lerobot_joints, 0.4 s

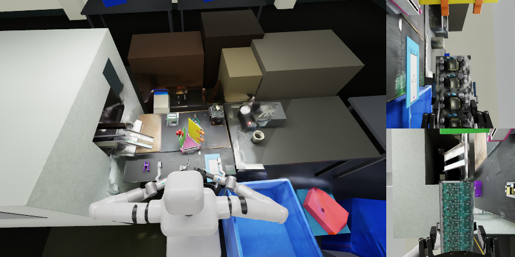R joints -15 60 -35 -116 117 20 27, 279 -54 149, 41 91 0, 0 0 -100, 69. L joints -19 69 75 -120 -128 3 -30, 278 20 147, 42 -91 -1, 1 0 100, 52. Camera -110 -30 1330, 53 -2 -85, -6 -100 -2
{"right_j1.pos": -14.9, "right_j2.pos": 59.7, "right_j3.pos": -34.6, "right_j4.pos": -115.9, "right_j5.pos": 117.2, "right_j6.pos": 20.4, "right_j7.pos": 26.9, "right_grip.pos": 98, "left_j1.pos": -19.2, "left_j2.pos": 68.8, "left_j3.pos": 74.7, "left_j4.pos": -120.1, "left_j5.pos": -127.6, "left_j6.pos": 2.9, "left_j7.pos": -29.7, "left_grip.pos": 75}

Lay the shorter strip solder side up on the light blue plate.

{"right_j1.pos": -12.0, "right_j2.pos": 55.3, "right_j3.pos": -36.3, "right_j4.pos": -115.6, "right_j5.pos": 116.7, "right_j6.pos": 20.0, "right_j7.pos": 22.3, "right_grip.pos": 99, "left_j1.pos": -19.3, "left_j2.pos": 68.8, "left_j3.pos": 74.6, "left_j4.pos": -120.1, "left_j5.pos": -127.6, "left_j6.pos": 2.9, "left_j7.pos": -29.8, "left_grip.pos": 16}
